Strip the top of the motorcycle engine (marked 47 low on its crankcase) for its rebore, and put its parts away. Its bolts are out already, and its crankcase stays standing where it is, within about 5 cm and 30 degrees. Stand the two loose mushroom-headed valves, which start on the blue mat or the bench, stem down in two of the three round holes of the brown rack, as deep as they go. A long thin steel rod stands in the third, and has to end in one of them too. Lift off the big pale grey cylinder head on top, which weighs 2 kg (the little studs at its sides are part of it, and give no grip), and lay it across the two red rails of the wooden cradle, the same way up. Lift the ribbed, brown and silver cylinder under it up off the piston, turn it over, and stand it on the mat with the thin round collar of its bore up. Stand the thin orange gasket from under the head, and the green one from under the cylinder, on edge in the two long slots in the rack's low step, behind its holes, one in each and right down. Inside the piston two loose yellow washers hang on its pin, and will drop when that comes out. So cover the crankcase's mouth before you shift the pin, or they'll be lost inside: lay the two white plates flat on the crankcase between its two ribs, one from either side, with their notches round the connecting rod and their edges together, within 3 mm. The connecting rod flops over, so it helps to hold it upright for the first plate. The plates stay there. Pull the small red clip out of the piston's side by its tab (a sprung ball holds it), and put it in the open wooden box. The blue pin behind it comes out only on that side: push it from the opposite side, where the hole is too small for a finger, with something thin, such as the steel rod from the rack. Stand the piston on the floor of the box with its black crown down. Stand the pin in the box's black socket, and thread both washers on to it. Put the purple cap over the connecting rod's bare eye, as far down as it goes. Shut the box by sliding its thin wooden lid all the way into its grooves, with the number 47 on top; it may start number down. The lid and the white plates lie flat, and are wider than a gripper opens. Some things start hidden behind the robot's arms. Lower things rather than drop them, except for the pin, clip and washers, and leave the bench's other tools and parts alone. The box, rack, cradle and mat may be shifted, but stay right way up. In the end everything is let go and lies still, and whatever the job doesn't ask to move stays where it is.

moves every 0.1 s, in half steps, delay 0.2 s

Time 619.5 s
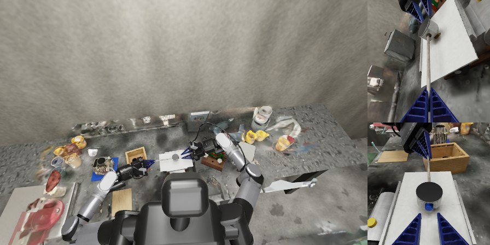C551 R489761382408536484483499599024e579722334 L449762376580531551511577437005e376731274

hold
hold
R494502500
R488504499
R484506497
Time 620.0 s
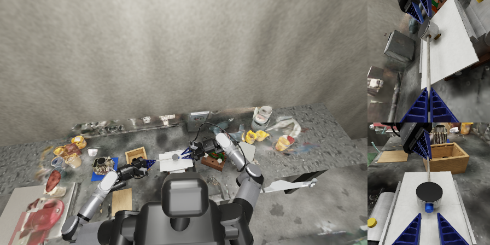C551 R489761382408536484483499599024e579722334 L450762376580531551511577437005e376731275

R486506497
R486506497
R486506497
R492504497500500500475
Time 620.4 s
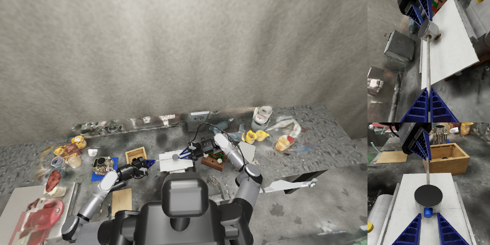C551 R487762382408536484483499599024e578723334 L450762376580531551510577437005e376731275

R498502498500500500475
R500502498500502500488
R500502500500502500488
R500502500498500500488
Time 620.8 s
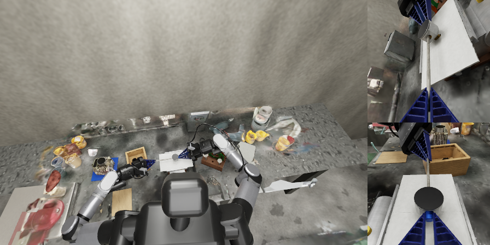C551 R485762382408536485483499599012e578723334 L450762376580531551510577437005e376730275

hold
hold
hold
hold
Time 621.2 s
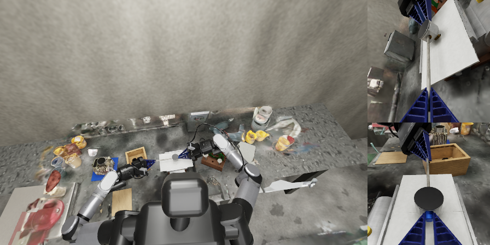C551 R485762382408536485483499599012e578723334 L450762376580531551510577437005e376730275

R514502501
R526502504
R540492503500500496490 L484500499
R544478502502502494490 L468502495
R538466477502502498490 L460502499
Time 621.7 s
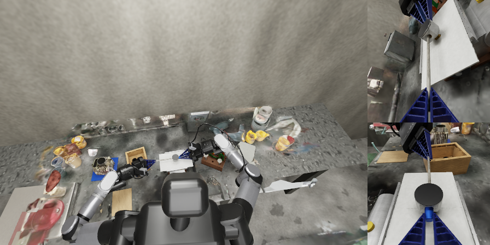C551 R488763382408536484483500599012e580723333 L450762376581531550510577437005e376730275

R534462455500504502490 L466502497
R532464446 L470502498
R533472442500504506490 L478492496504504504496
R535480441501508512490 L485480493507510509496
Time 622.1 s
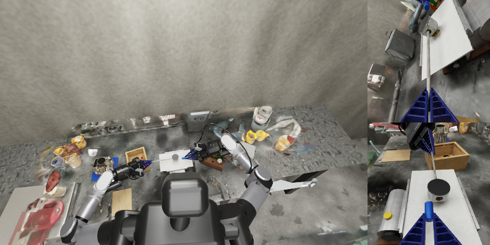C551 R497757377408538487486499599012e590719327 L444762375581531550510577437005e376730273

R539488437501508512490 L485472493511512511496
R523490460501504508490 L488482499507508507496
R523492460504504504490 L492480499507508509496
R532490448506508502490 L494472494511514513496
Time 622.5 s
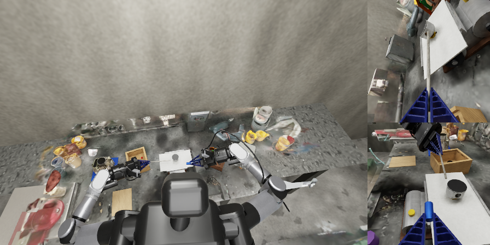C551 R504753366406532492491498600012e603716314 L442758373583533546502580440005e375728273

R539494437506508500490 L497466492515516513496
R521494458 L496478498509510507496
R523496460498502496490 L500480498509508509496
R534492449499502490490 L504476496513512513496
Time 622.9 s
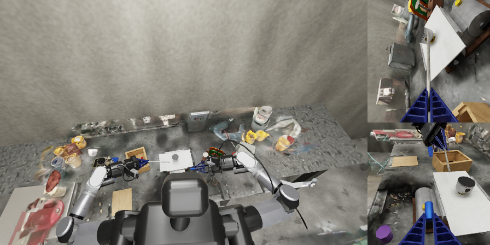C551 R510752356405531498496494600012e611710302 L441754371584536540490583446005e373725275

R539494437499500486490e522408454 L511472493515516515496
R521496460499500492490 L506482496509510509496
R525498460495498490490 L510482499511508509496
R536494449493496483490 L518480495515512511496
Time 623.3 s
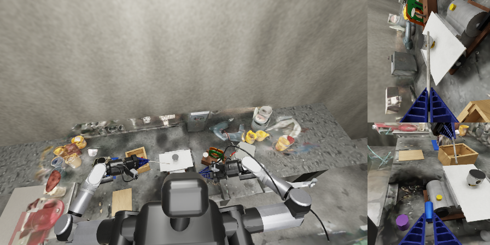C551 R516751348407537500497494600012e615699294 L443750370584539536480586453005e372722277

R541494439494496477490 L522474496517516513496
R523498462495498486490 L512484497509510509496
R507504483494498494490 L526482496513512511496
L543476493521518518496
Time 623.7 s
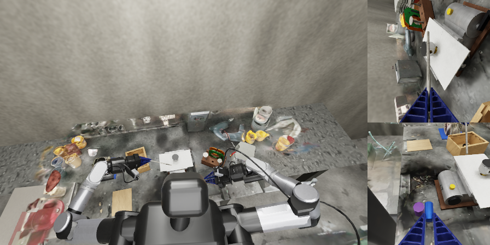C551 R523750338412547497495498600012e612677291 L446745369584543532470588463005e372720280

L559470493526522520496
L565474493526524520496e509496543
L543486495515514511496e508502531
L544486498513512509496
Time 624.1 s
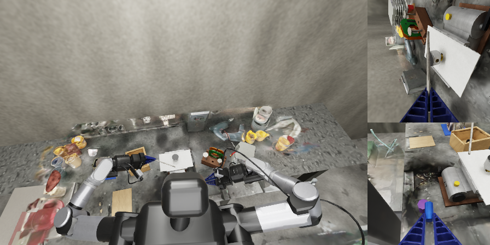C551 R524750336413549496495499600012e611674291 L456741367583549528455587481005e372717285

L558488501517516513496
L550484498515516511496
L552488498515514511496
L562492501517516513496
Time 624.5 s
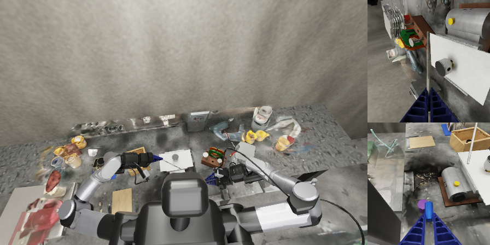C551 R524750336413549496495499600012e611674291 L466738367581553525446584496005e374716292

L560488499515516509496
L560492501515516509496
L568494501519516514496
L564492499517516511496
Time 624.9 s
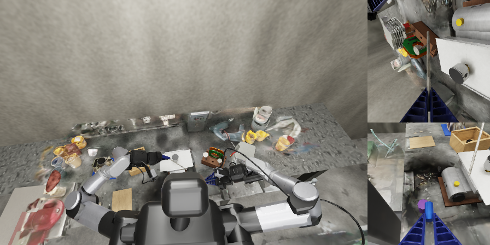C551 R524750336413549496495499600012e611674291 L477737367579557522440579511005e378715302

L564494501515518511496
L568498505517518513496
L564496507515514511496
L564496507515516509496
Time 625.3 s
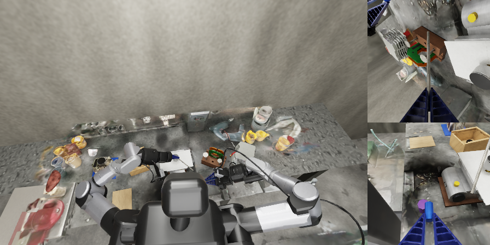C551 R524750336413549496495499600012e611674291 L489736367576561520436572526005e384715312

L567498509517518511496
L559500509515514511496
L559500509515516511496
L565502511517520513496
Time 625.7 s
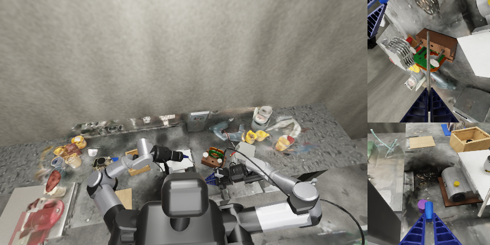C551 R524750336413549496495499600012e611674291 L504735368573566519434561543005e397714325

L553500510513516511496
L553500514515516513496
L563504519519520516496
L547502512513514509496
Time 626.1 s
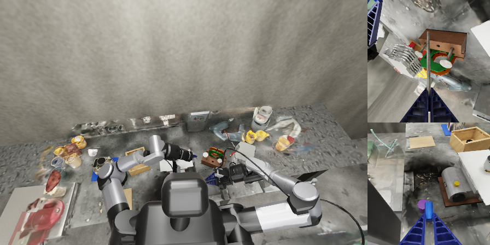C551 R524750336413549496495499600012e611674291 L516736369569570517435550558005e408711333

L541504515515514511496
L555504520521520518496
L563502521520524520496
L550504524519522518496
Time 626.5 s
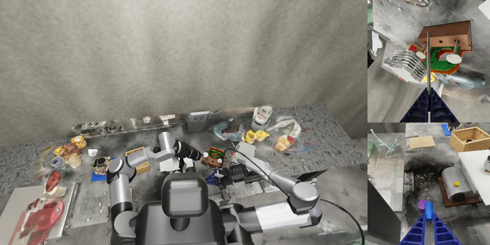C551 R524750336413549496495499600012e611674291 L525737372565574517439538569005e419708337

L529504516511512511496
L523504516511510511496
L523506518513514513496
L523504516511514511496
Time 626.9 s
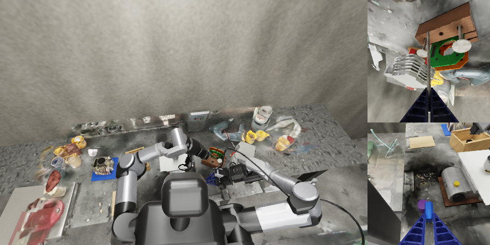C551 R524750336413549496495499600012e611674291 L535737375559579517447522582005e433703340

L513504513507506507496e518476499
L511502511506506506496e514476499
L509502513507506507496
L509502511507506507496
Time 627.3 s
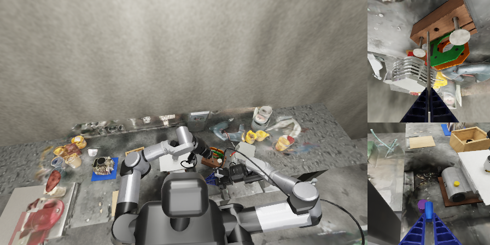C551 R524750336413549496495499600012e611674291 L540738377554582518454511588005e440698340

L509504509506506506496
L507502509506504504496
L507502509506504504496
L507502509506506504496
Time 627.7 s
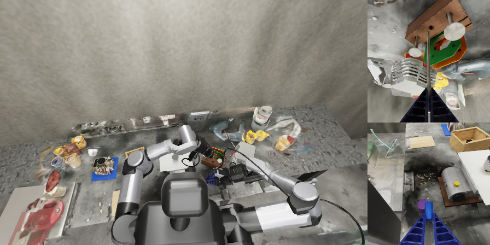C551 R524750336413549496495499600012e611674291 L541739379551584520457505590005e444696340

L507502507504504504496
L502502504e504484498
Le498486500
L498500506
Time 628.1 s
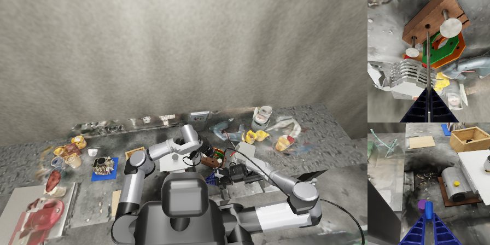C551 R524750336413549496495499600012e611674291 L543739380550584520460501592005e446695340

hold
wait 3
L500504500
L500508500
L500512500
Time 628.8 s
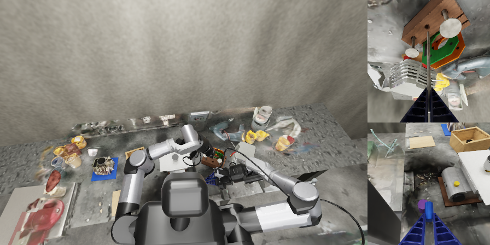C551 R524750336413549496495499600012e611674291 L543739380549585521460500592005e446693340

L498510498
L498510498498502500496
L498512500
L498512500
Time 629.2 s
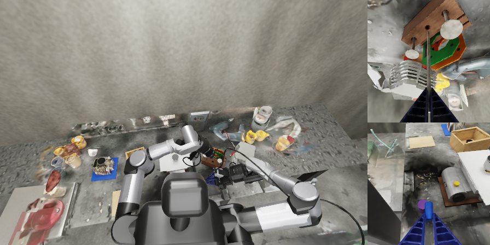C551 R524750336413549496495499600012e611674291 L543741380550584521460501592005e446694340

L500508498
L500510498e502492500
L500512500e502494500
L498510502
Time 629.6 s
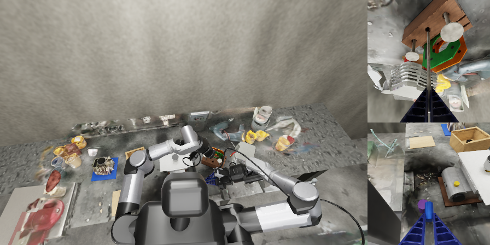C551 R524750336413549496495499600012e611674291 L543742380550584520461502592005e446695340

L498508502
L498512500
L498514500
L500500500
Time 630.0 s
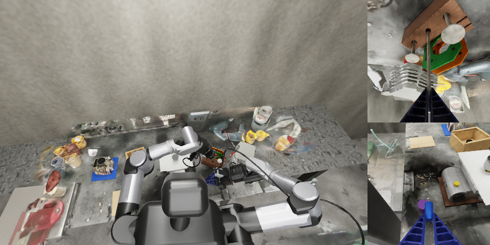C551 R524750336413549496495499600012e611674291 L543743380550584520461501592005e446695340

L500500500
hold
hold
hold
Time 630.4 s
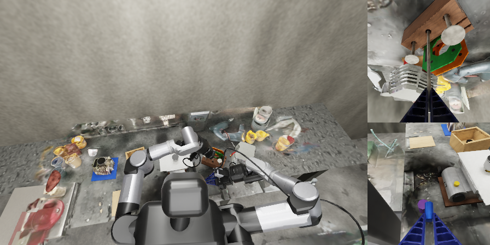C551 R524750336413549496495499600012e611674291 L543744380550584520461502592005e446695340

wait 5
L500504500
L500508500
L500510500
L500508500
L500510498
L502510498
